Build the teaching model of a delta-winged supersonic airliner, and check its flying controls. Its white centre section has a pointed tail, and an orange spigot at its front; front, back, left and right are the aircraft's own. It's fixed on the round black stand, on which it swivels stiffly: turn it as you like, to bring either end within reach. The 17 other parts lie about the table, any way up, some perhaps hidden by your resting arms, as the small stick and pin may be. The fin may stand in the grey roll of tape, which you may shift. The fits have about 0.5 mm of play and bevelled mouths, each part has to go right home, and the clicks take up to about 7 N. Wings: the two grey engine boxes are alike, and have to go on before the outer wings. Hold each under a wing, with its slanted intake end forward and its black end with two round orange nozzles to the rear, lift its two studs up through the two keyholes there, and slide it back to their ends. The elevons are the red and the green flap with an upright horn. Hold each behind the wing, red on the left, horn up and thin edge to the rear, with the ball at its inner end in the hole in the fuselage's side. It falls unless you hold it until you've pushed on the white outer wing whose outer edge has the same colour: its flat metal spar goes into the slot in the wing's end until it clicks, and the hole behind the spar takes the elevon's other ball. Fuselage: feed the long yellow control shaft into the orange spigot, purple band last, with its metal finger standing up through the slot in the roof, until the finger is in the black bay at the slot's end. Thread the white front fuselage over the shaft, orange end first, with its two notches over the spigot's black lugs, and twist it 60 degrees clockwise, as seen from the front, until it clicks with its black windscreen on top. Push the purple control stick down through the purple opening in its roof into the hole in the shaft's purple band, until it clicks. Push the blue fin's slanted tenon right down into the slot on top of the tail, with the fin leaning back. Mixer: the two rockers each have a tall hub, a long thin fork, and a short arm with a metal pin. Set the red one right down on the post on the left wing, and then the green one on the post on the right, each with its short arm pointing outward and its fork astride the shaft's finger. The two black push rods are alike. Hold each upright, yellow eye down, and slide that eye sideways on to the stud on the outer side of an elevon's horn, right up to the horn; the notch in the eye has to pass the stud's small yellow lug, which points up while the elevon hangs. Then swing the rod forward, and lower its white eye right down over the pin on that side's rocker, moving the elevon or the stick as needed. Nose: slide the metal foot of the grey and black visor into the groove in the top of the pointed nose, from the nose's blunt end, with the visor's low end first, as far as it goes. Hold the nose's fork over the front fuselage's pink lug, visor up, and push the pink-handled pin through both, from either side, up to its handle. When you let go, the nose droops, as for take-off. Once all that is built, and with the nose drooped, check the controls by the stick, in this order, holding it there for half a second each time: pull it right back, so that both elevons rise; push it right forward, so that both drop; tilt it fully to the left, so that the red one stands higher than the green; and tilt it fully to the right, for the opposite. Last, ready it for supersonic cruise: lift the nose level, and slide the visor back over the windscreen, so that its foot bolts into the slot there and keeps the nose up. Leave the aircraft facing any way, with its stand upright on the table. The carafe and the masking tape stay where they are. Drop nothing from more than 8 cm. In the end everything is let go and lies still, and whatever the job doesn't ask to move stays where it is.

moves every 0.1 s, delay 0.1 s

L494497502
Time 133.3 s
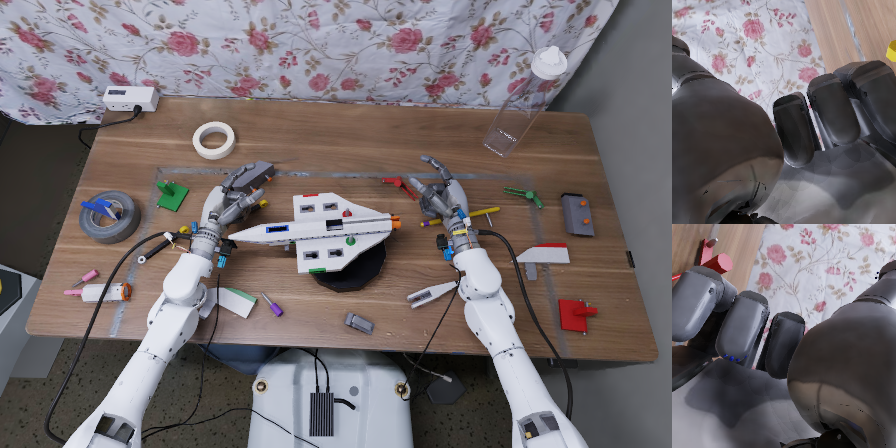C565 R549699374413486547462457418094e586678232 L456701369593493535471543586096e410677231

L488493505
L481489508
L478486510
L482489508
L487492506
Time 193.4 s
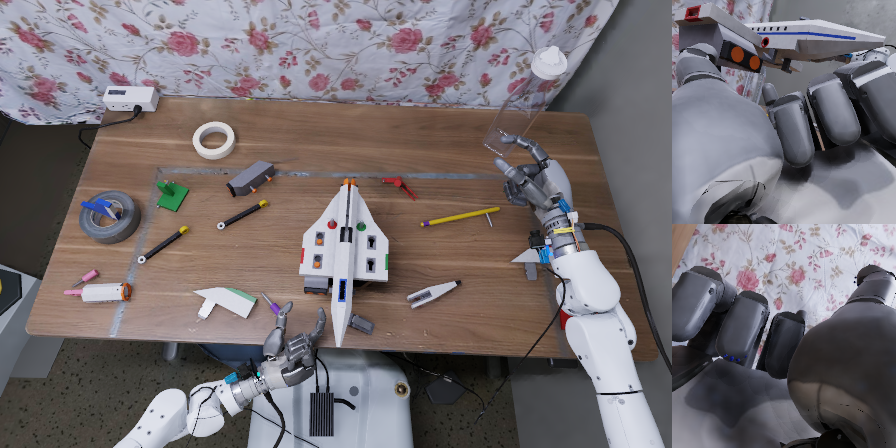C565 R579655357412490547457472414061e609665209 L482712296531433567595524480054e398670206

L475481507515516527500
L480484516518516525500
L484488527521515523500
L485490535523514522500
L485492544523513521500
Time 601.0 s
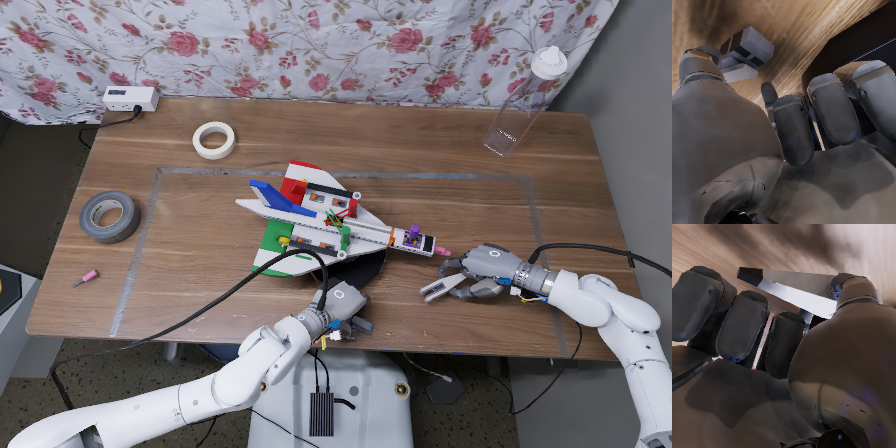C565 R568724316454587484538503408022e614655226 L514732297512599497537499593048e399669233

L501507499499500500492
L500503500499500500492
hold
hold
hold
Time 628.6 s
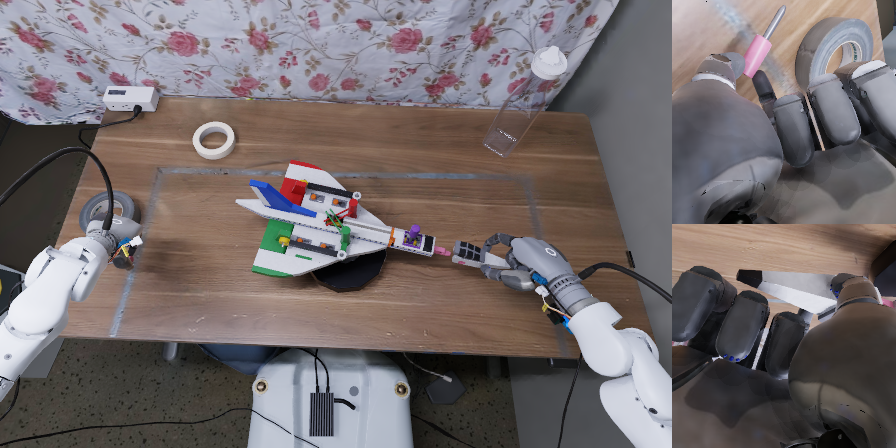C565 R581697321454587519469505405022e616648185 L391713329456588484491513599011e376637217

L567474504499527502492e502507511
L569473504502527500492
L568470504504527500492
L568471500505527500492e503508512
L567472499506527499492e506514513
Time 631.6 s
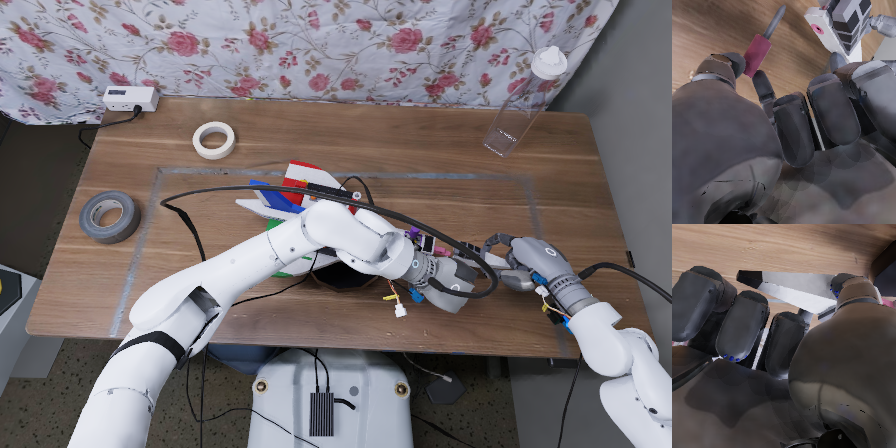C565 R581697321454587519469505405022e616648185 L553699305512588546598498478011e441651280

hold
L501498501
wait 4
R499500500501500502490
R499501501502499505490
R498502501502500504490
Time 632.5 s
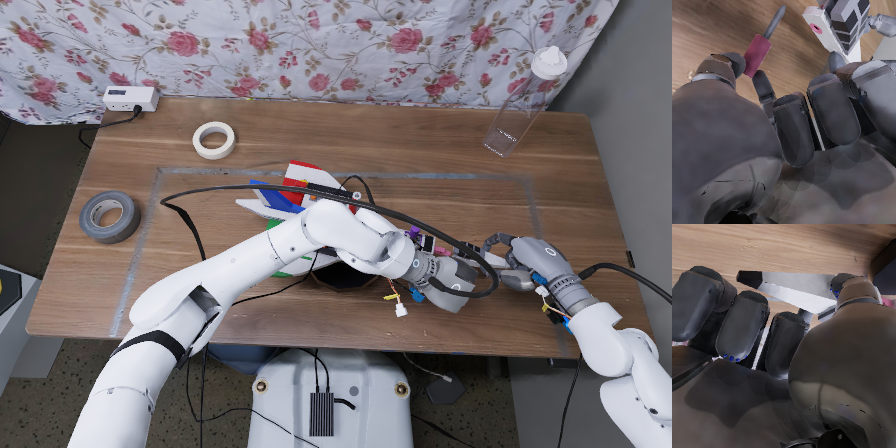C565 R581697321452585520470505405022e616648185 L553699305512588546598498478011e441651280

R498502502
R495500501
R495499501
R494499501
R493499502
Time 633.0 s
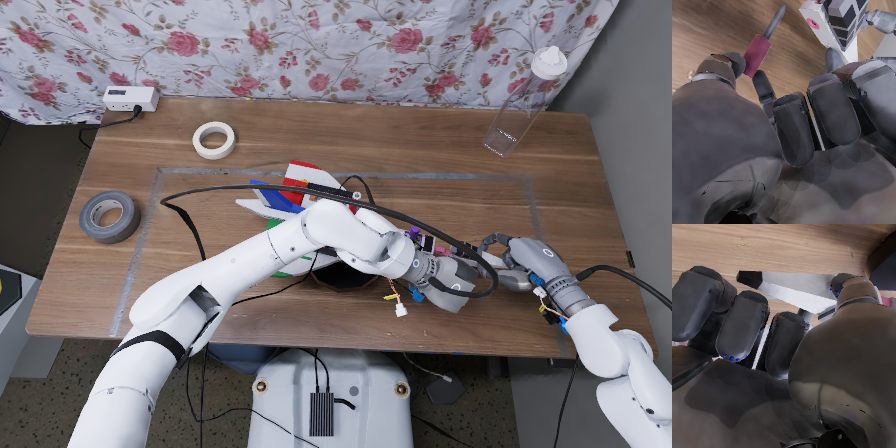C565 R579698321451585521469506405022e615649185 L553699305512588546598498478011e441651280

R494500501
R495499501
R496500501
R495499501
R495499501
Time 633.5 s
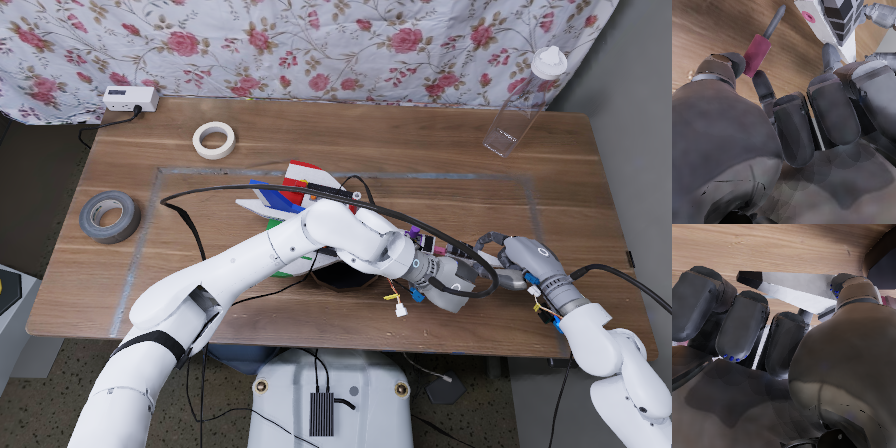C565 R577698322451585521469506405022e615650186 L553699305512588546598498478011e441651280

R493499502
R492500502
R491499502
R492499502
R492499502
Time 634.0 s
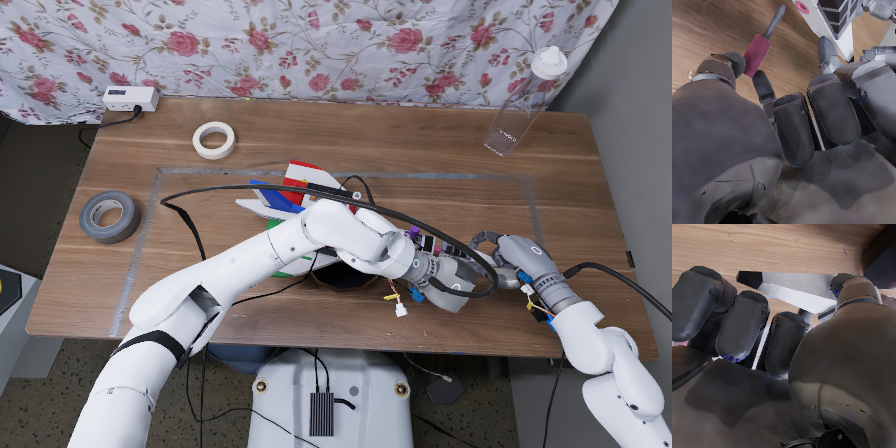C565 R574698323451585521469506405022e615650187 L553699305512588546598498478011e441651280

R492499502
R494499501
R495499501
R494500501
R495500501
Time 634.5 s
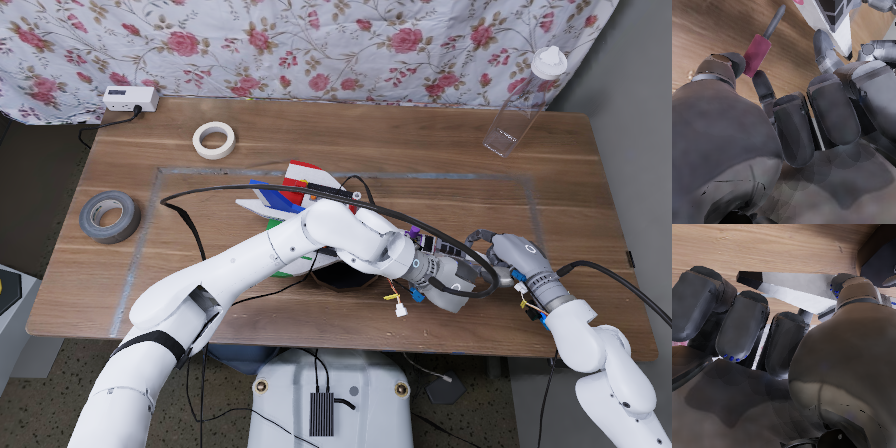C565 R571698323451585521469506405022e615651188 L553699305512588546598498478011e441651280

R497499500
hold
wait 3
L501501501502499498492
L501502502504498495492
L500503502503499496492
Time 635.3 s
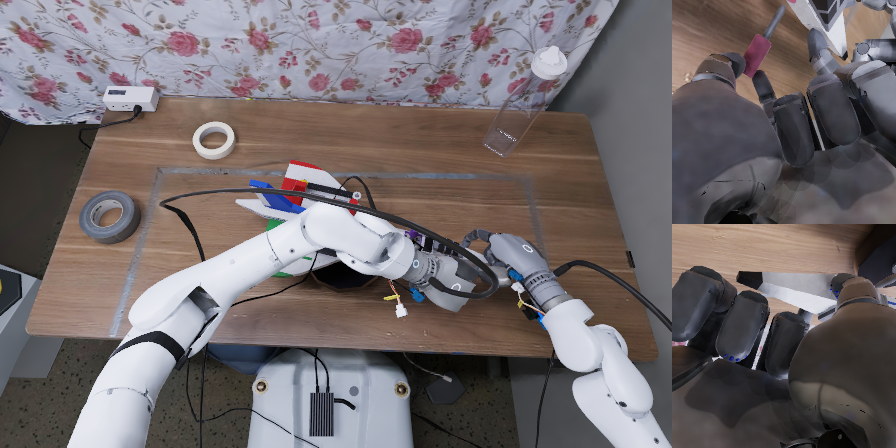C565 R570698323451584521469506405022e615651188 L554699306514586549598496479011e440652279

L500503502501499497492
L501501504
L501501504
L501500505
L500500506
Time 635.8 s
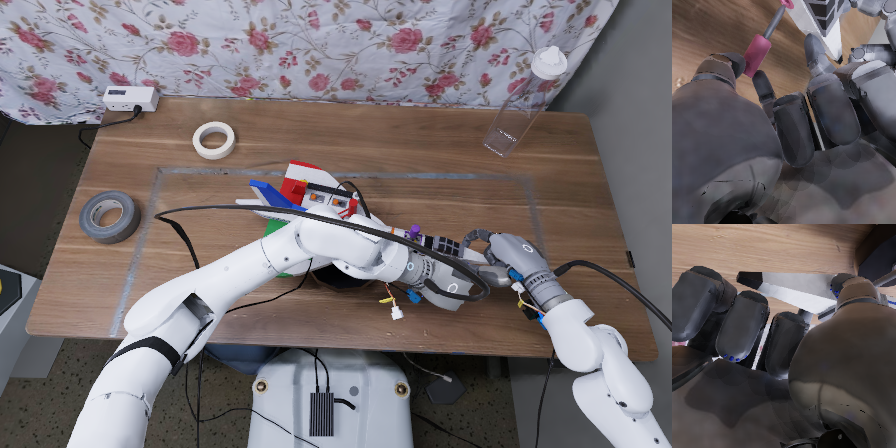C565 R570698323451584521469506405022e615651188 L555700308516585550598493480011e438653278

L500500506
L500500506
L501500506
L501500506
L500501505
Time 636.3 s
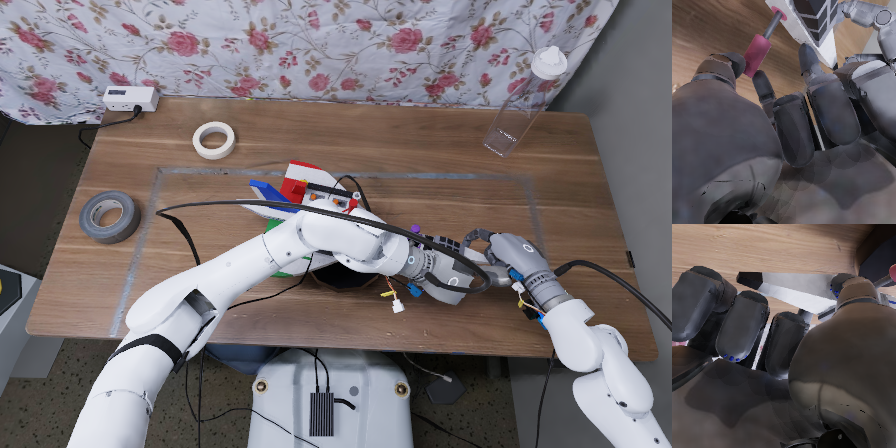C565 R571697323451585522469506405022e615651188 L555699310516585550598493480011e439652279

L500501505
L500500505
L501500506
L501501505
L501501505
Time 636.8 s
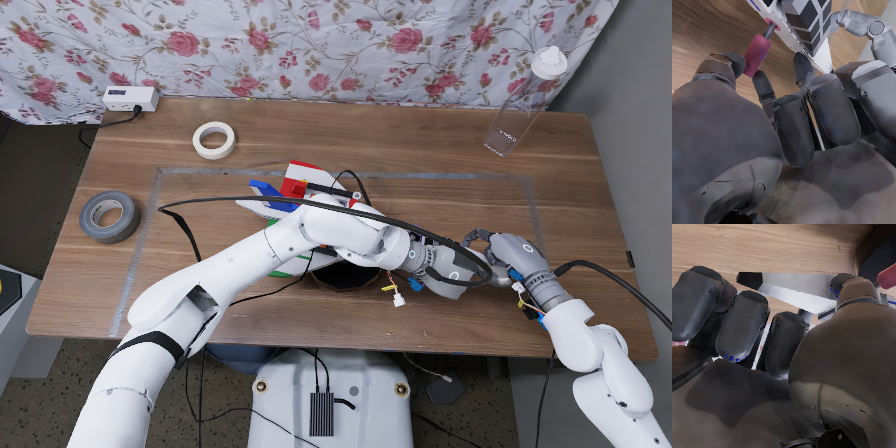C565 R571697323451584522469506405022e615651188 L556699313516585550598493480011e440651280

L501500505
L501500505
L501500505
L501500505
L501500506
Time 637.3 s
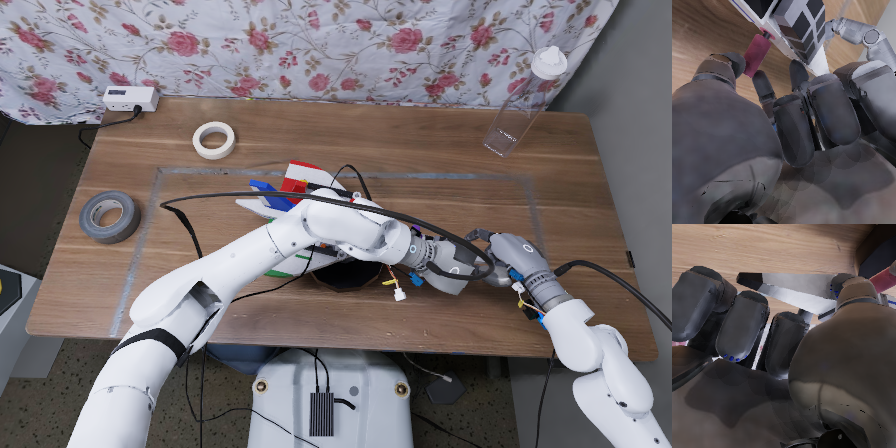C565 R571697323451584522469506405022e615651188 L556699315516585549598493480011e441650281

L501500507
L501500507
L500500500500500500492
hold
hold
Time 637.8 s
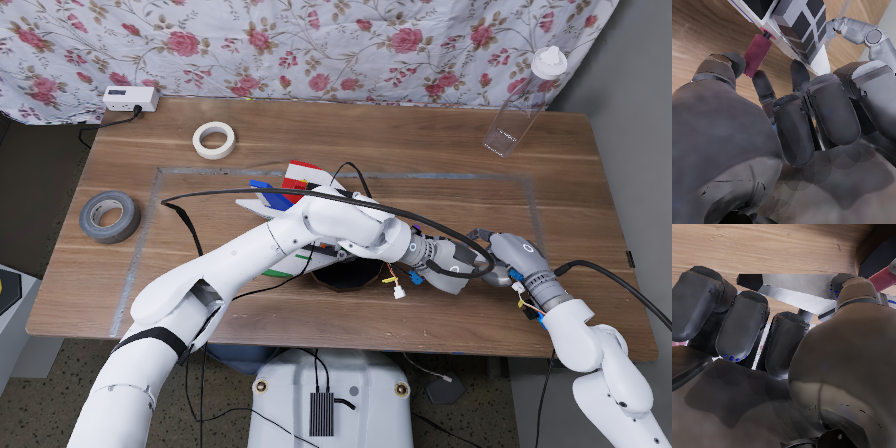C565 R570697323451584522469506405022e615651188 L556699315517586549597493479011e442649281

hold
hold
L499499501
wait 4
L500500502
L500500504
L500500504
L500500503
L500500503
L500500503
L500500503
L500500503
L500500503
L500500503
L500500504
L500499505
L500499505
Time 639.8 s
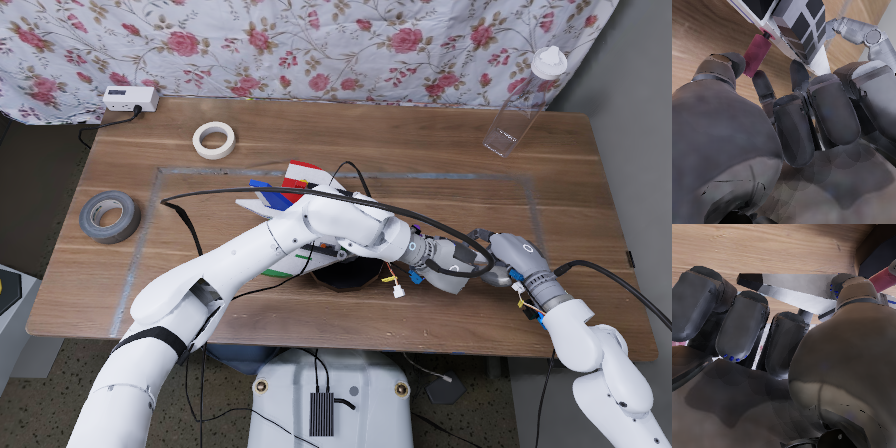C565 R571697323451584522469506405022e615651188 L556700315517586548597493478011e442649282

L500500504
L500500504
L500500504
L500500504
L500500504
L500500504
L500500504
L499499505
L499499505500500500492
L499499505
L499499505
L499500504
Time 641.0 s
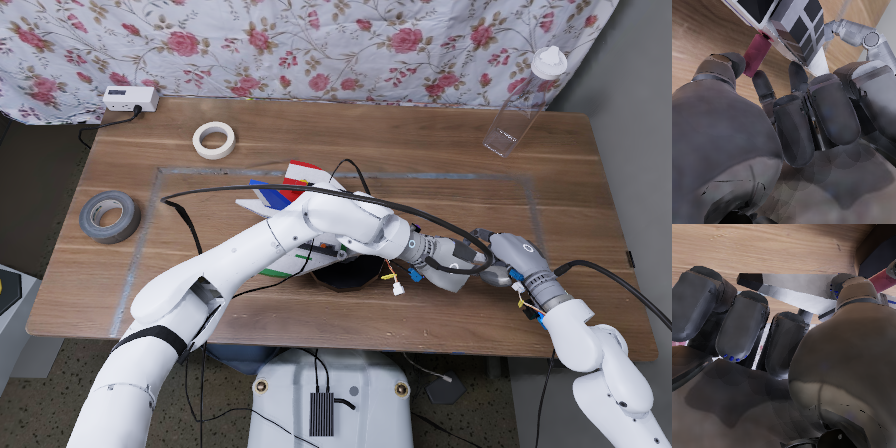C565 R571697323451584522469506405022e615651188 L556699315518586548597492478011e442648282

L499500504
L499500503
L499500502
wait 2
L500500502
L500501502
hold
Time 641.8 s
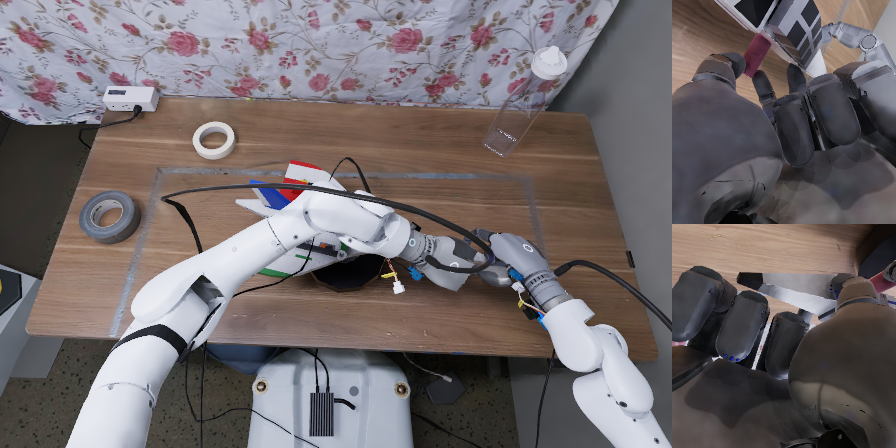C565 R571697323451584522469506405022e615651188 L556699316518586548597492478011e442648282

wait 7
L500500502
L500500503
L500500503
L500500503
L500500502
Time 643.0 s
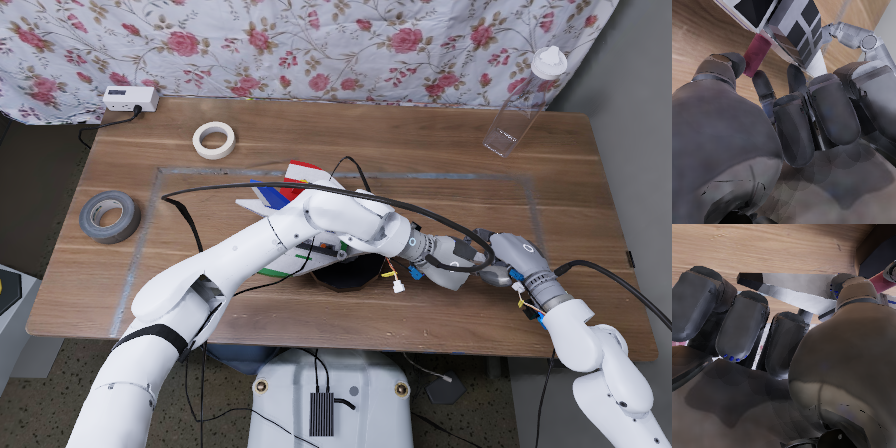C565 R571697323451584522469506405022e615651188 L556699316518586548597492478011e443647282

L500500502
L500500502
L500500503
L500500503
L500500502
L500500502501500500515
L500500502501500500515
L500500502501500500512
L502500496
L502501496
L501501497
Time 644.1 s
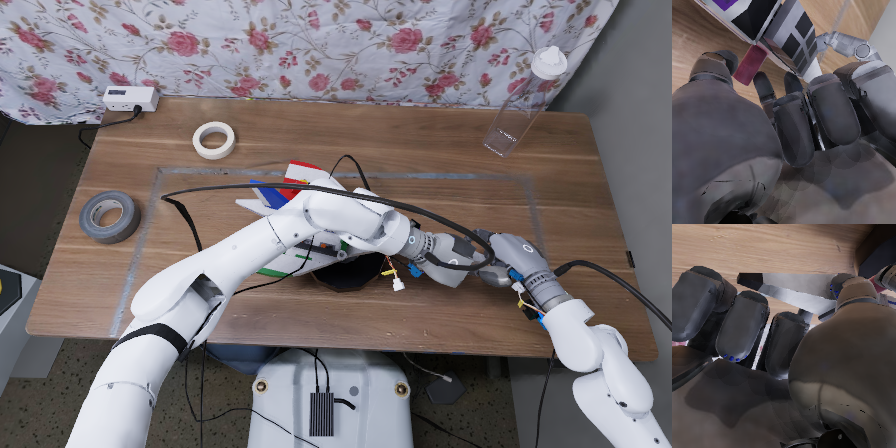C565 R571698323451584521469506405022e615651188 L556699318517585549597493478020e443647282

L501501497
L501501498
hold
hold
hold
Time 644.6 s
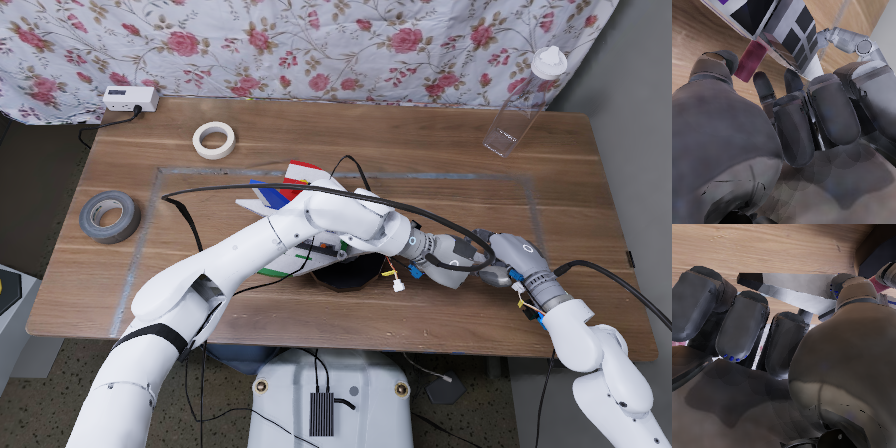C565 R571698323451584521469506405022e615651188 L556699317517585549597493478020e442647282

hold
L498494496
L497487493
L496481491
L496479490
R500502500501500504490 L497484492
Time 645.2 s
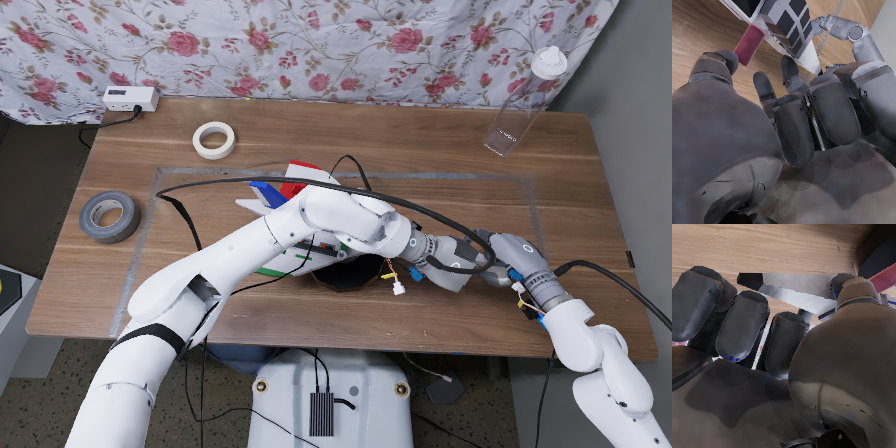C565 R571698323451584521469506405022e615651188 L555693313517586548597493478020e441647283

R500503500502500508490 L498488495e493494503
R501505500502500509490 L498494498e494493503
R501505501502500509490 L498498502
R501505501502500509490
R500505501502500509490
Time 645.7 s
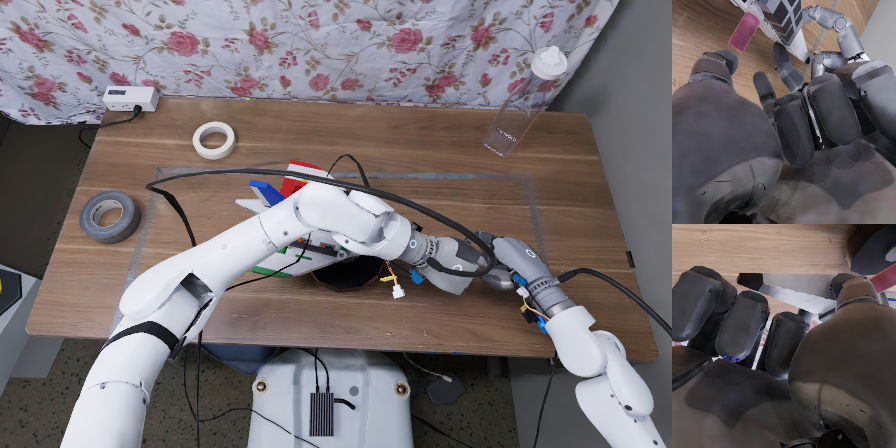C565 R571699323439575524469505405022e613654187 L554691312518586548597493478020e439646283

R500503501501500505490
hold
hold
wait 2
R500500500500500500517
R500500500500500500517
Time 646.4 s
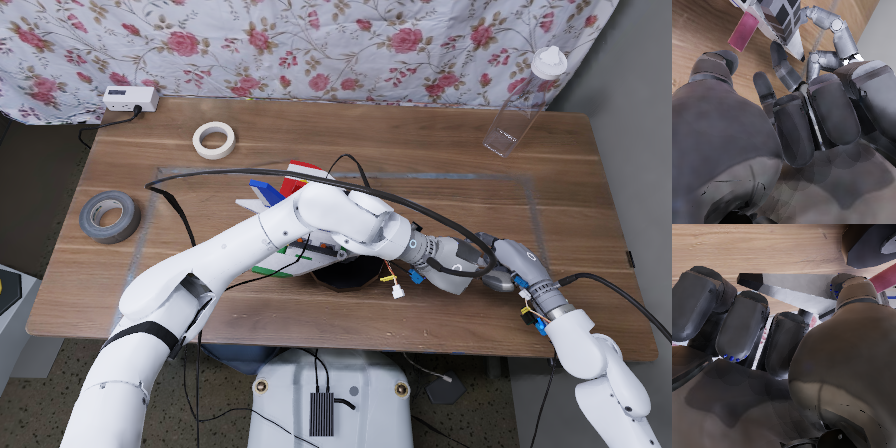C565 R571700323436572525468505405022e612656187 L554690312518586549597493478020e439645283

R500500500500500500515
hold
hold
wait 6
L494497502497497498500
L488494505494494496500
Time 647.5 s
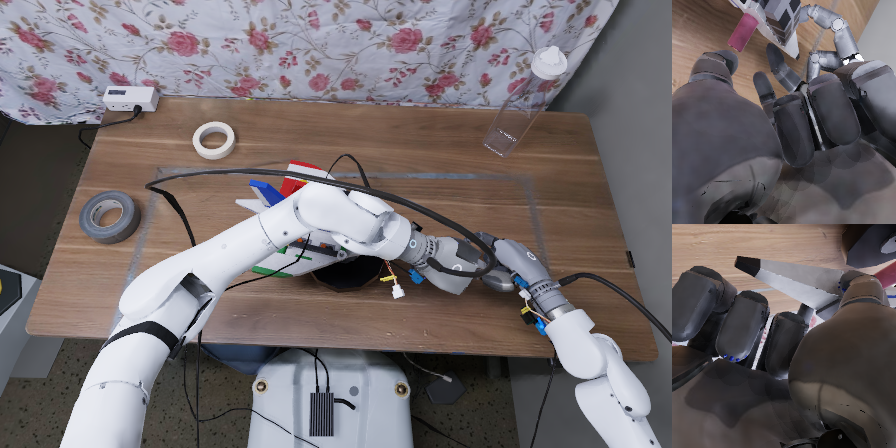C565 R571700323436572525468505405034e612656187 L554690312518586548597492479020e436646282

L478490511489489492500
L471488514485486489500
L460485520482482486500
L454483521480479484500
L450483524479478483500
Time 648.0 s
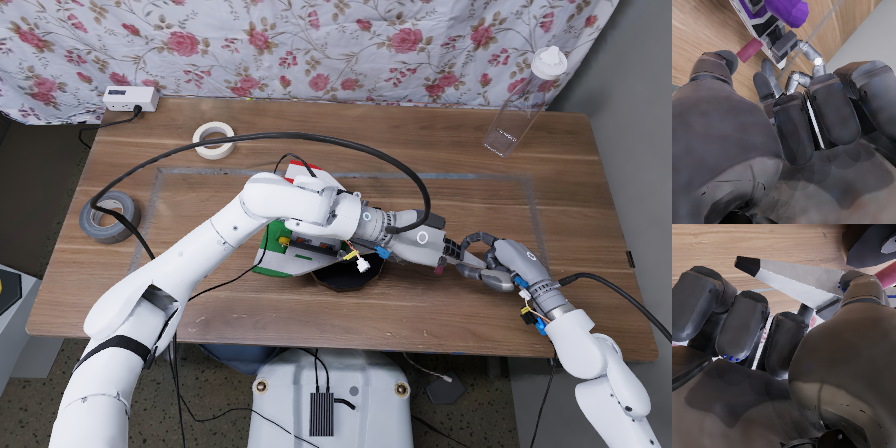C565 R571700323436572525468505405034e612656187 L539681319527592529595470509020e422651275

L449484523479478483500
L448484524480478482500
L447484523480478481500
L446485523480478481500
L445485523480478481500
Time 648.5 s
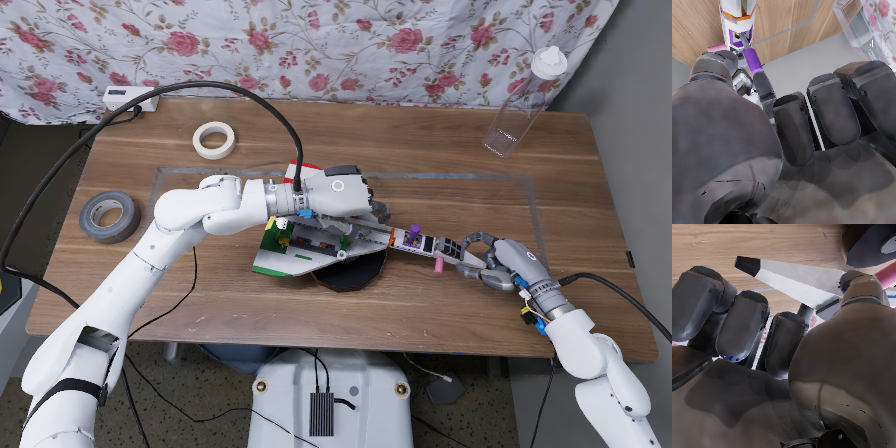C565 R571700323436572525468505405034e612656187 L514670332550586509569454555020e403657258

L443485522480479480500
L441485521481479479500
L440487521481480479500
L440488519481480479500
L439490518482481478500
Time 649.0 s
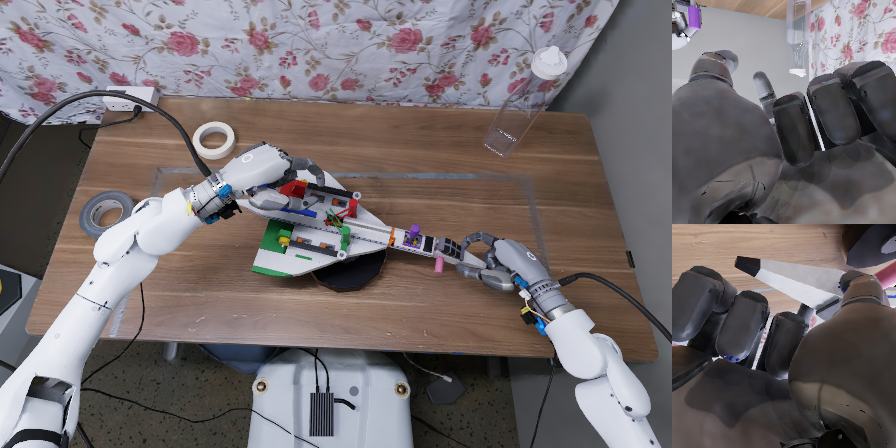C565 R571700323436572525468505405034e612656187 L486659344577564505526461588020e392658240

L440492515482482477500
L441495513481482477500
L442497512481483477500
L442497509482485476500e499507467
L441498509483485476500e501508468
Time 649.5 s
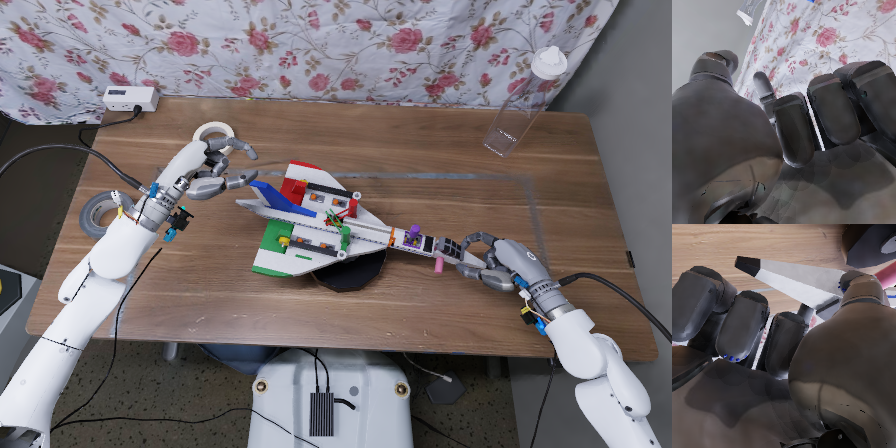C565 R571700323436572525468505405034e612656187 L457653352594529515487490599020e387659225

L445497507485486477500
L449497505486488479500
L458498504489491483500
L465498503492492487500
L475498502494494491500
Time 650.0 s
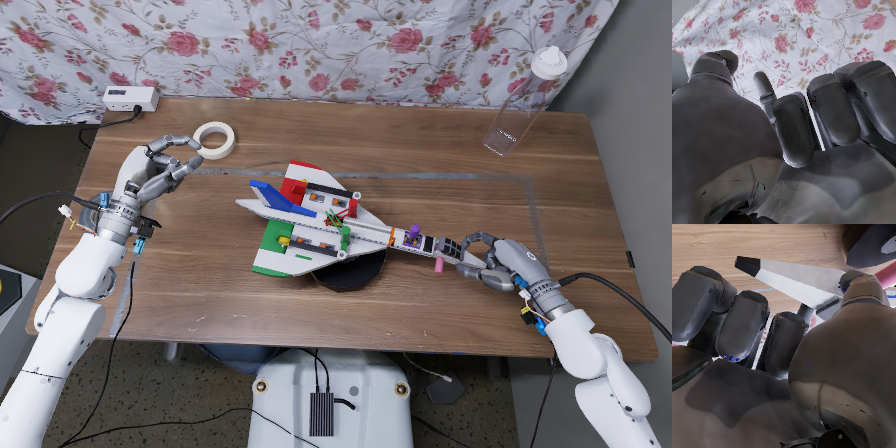C565 R571700323436572525468505405034e612656187 L434651356595501530471520593020e387660215

L483499501496496494500
L491500500498498497500
L496501500
L498501500
hold
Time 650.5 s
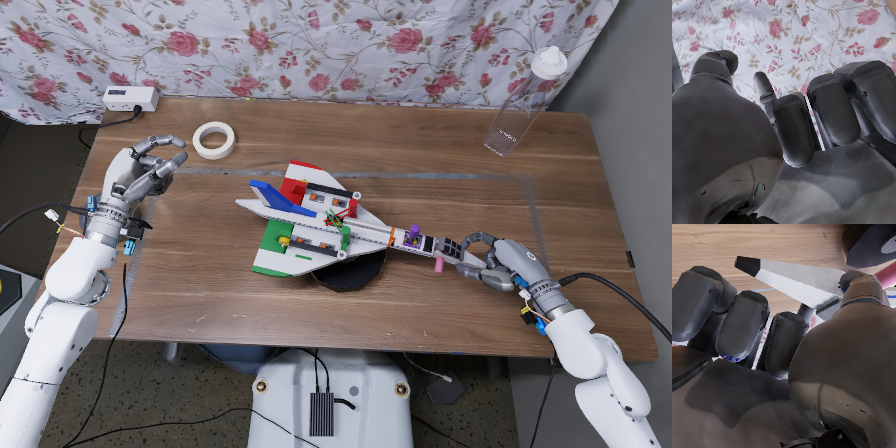C565 R571700323436572525468505405034e612655186 L430651356594498533469525592020e387660213

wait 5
R505494498
R510489497
R515484496
R517482495
R514486495
R510490497
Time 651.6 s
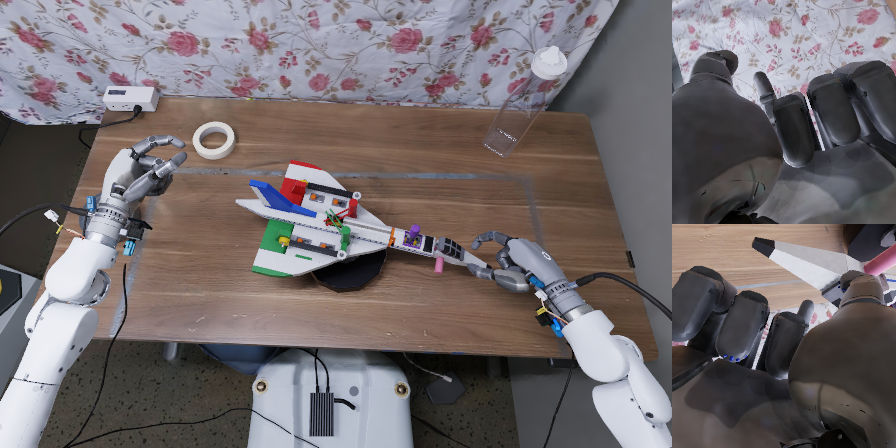C565 R576694321436572525468505405034e612654184 L430651356594498533469525592020e387660213

R505495498
R502497500
hold
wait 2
R500499499500500501495
R500499499500500501495
